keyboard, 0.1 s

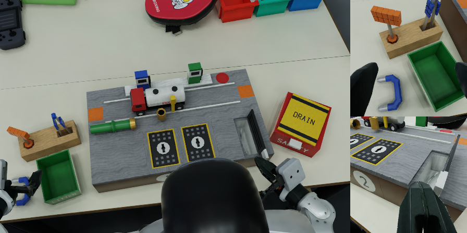R 198 745 277, -59 23 78, 80 -1 60, 0. L -346 709 235, 3 58 82, 100 -1 -3, 82. Camera 849, 0 88 47, 100 0 0

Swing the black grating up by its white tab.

R> d6 r1 w1
